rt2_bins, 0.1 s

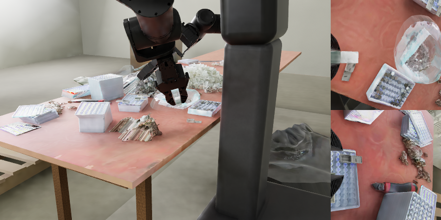R 406 -39 126, 58 45 -68, 39 -88 -25, 33. L 175 99 100, 14 -65 -75, -83 -49 27, 17. Camera -284 979 391, 47 -82 -31, -87 -50 0

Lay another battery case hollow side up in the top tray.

0 119 127 143 148 114 130 163 138 123 143 106 131 121 225
